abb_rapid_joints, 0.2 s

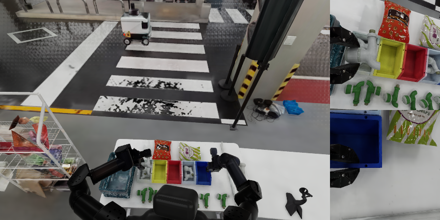R joints -46 -37 43 -62 -87 67 -34, 496 -325 67, 18 0 -98, -2 -100 0, 10. L joints -67 59 -78 -113 21 56 -47, 462 217 207, 15 -25 -96, -98 -18 -11, 39. Camera -100 46 1386, 70 1 -72, 3 -100 1
T_ROB_R: MoveAbsJ [-45.9,-37.4,43.0,-62.1,-86.8,67.1,-34.4], vmax, fine, tool0;
T_ROB_R: g_MoveTo 10.2;
T_ROB_L: MoveAbsJ [-67.4,59.1,-78.4,-112.5,21.1,55.6,-47.1], vmax, fine, tool0;
T_ROB_L: g_MoveTo 38.9;

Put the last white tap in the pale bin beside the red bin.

T_ROB_R: g_MoveTo 0.0;
T_ROB_L: MoveAbsJ [-66.7,54.4,-78.4,-112.2,22.2,58.7,-44.1], vmax, fine, tool0;
T_ROB_L: g_MoveTo 23.6;
